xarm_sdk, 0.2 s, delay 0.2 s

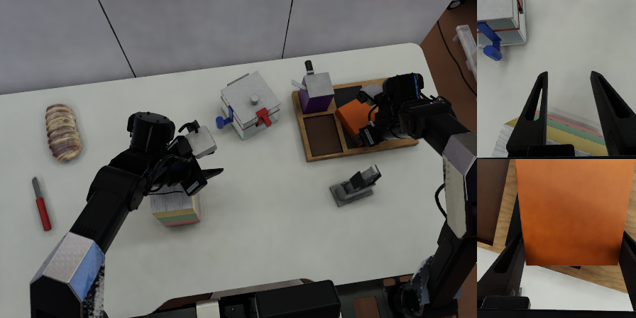R 399 -304 39, 33 12 -94, 35 -94 0, 76. L 329 79 173, 24 -70 -67, -95 -32 -1, 41. Camera 71 65 922, 32 -5 -95, -15 -99 0
right.set_servo_cartesian([399.0, -304.5, 39.2, 179.8, -20.5, 20.3])
right.set_gripper_position(665)
left.set_servo_cartesian([328.9, 79.3, 173.0, -179.5, -47.8, -71.9])
left.set_gripper_position(360)

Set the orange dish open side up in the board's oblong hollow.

right.set_servo_cartesian([396.2, -304.5, 68.5, 180.0, -19.9, 20.2])
right.set_gripper_position(539)
left.set_servo_cartesian([328.8, 79.2, 173.0, -179.4, -47.8, -72.1])
left.set_gripper_position(364)
